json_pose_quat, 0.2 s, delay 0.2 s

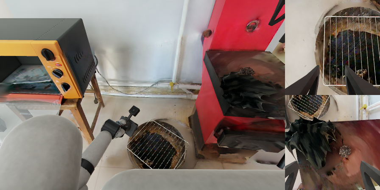R 503 -339 818, 22 27 -94, 97 -16 18, 89. L 500 122 301, 48 -39 -79, -62 -78 1, 38. Base. Camera 64 61 981, 71 2 -70, 1 -100 -1
{"right": {"position": [0.503, -0.339, 0.818], "rotation": [0.029, -0.743, -0.646, -0.172], "gripper": 0.089}, "left": {"position": [0.500, 0.122, 0.301], "rotation": [0.111, 0.893, -0.310, 0.307], "gripper": 0.038}, "base": [0.000, 0.000, 0.000]}

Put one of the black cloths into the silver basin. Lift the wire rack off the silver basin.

{"right": {"position": [0.503, -0.339, 0.790]}, "left": {"position": [0.500, 0.122, 0.273], "rotation": [0.111, 0.893, -0.309, 0.308], "gripper": 0.039}}
